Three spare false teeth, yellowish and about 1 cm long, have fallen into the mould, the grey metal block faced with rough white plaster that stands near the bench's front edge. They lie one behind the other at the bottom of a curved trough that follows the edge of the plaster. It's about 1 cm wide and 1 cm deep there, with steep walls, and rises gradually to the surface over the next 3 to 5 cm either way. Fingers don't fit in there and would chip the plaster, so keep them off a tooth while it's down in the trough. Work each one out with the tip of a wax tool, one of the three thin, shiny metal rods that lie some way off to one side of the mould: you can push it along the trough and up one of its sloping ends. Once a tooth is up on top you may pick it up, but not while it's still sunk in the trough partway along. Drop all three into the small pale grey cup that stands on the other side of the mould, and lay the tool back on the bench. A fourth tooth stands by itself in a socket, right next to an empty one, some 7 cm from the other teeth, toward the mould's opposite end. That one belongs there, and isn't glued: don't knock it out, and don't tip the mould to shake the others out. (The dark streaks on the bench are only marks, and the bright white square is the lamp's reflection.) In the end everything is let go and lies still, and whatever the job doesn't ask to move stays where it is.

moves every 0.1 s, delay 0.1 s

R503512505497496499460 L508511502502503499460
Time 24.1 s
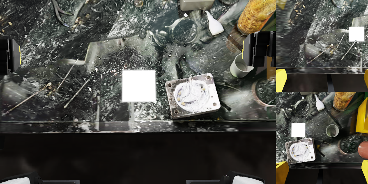C571 R571635321496587549600502504094 L425638316499589546600501500095

R506523511494491498460 L515521504505506498460
R508533515491487497460 L523530505508510497460
R508536516490485496466 L527526508513512496474
R507531514492484496474 L527519512516512495483
R506528513493483496491 L528518516518514495500
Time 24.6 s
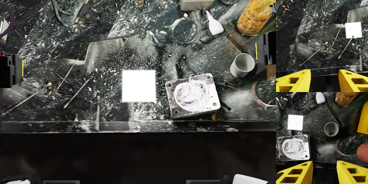C571 R573645326494592540599500515026 L432651315505588547600499492032

R507528513492482496500 L529519518519515494500
R505526511492484497500 L527516517518515495500
R505528510491483497500 L528515517519516494500
R506528510490483496500 L529515518521517494500
R506524508491484496500 L527512516519515494500
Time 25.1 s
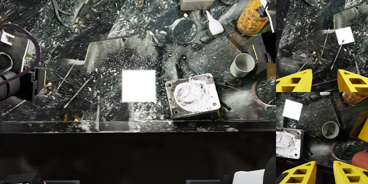C571 R575656331492595529594498534022 L440665317518581556597495476030

R508525509490484496500 L528512516519516494500
R508523510491483495500 L529511518521517494500
R508519510492485495500 L527510515519516495500
R508521509492485495500 L527512514519516494500
R509522510491484495500 L527512516521516494500
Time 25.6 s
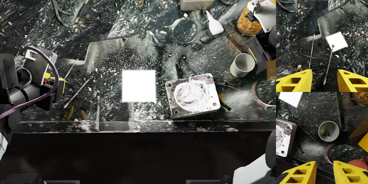C571 R578667336492598516586499551022 L449679320532572562591494460030

R508522510491484495500 L526515515520516494500
R508526511491484495500 L525519514519516494500
R508528511490484496500 L523518515519516494500
R508527511491484496500 L521517514520515495500
R506520509493488497500 L517505513518512496500
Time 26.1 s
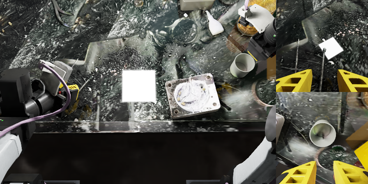C571 R582678341496600504576501565022 L456695321545563564584494446030

R502510503495492498500 L514499513517509497500
R500501499497495498500 L511495514515507497500
R499497499498497499500 L509502510511505498500
R498497498498498500500 L507504506508504498500
R498498497 L507501506508504498500
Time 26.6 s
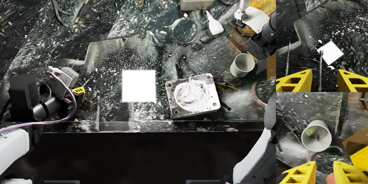C571 R583683343498600501571501571022 L459701323550556566581497441030

R498498497 L506499506507504498500
R498499496497499500500 L506499505506504498500
R498500496 L506500503506503499500
R498501496 L505501502505503499500
R499502496 L505502501505503499500
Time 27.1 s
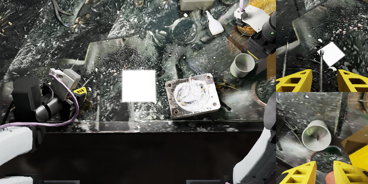C571 R583682344498600500570501572022 L459705324551554567580498440030

R500501498 L504499503504503499500
L504496503504503499500
L504494503504503499500
L504494502504502499500
L504495502503503499500
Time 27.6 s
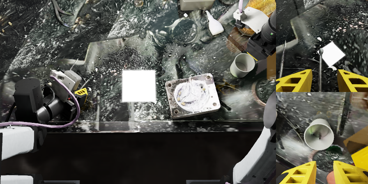C571 R583682343498600498570503572022 L459707324551554567580499440030

L504496501502502499500
L503498499
L502499500
hold
hold
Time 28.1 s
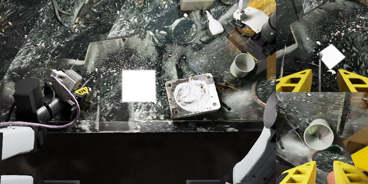C571 R583682343498600498570502572022 L460705325553551568579500438030

hold
hold
L498508501500501500492
L496513503500501500492
L495516503500502500495
L494509505
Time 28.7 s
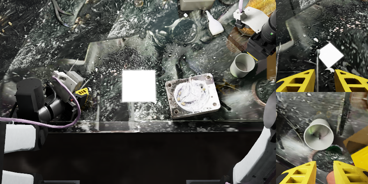C571 R583682343498600498570502572022 L461709325554553565578498437023

L495503506504501500500
L497502506504500500500
L497504505503500500500
L497505504
L497505504
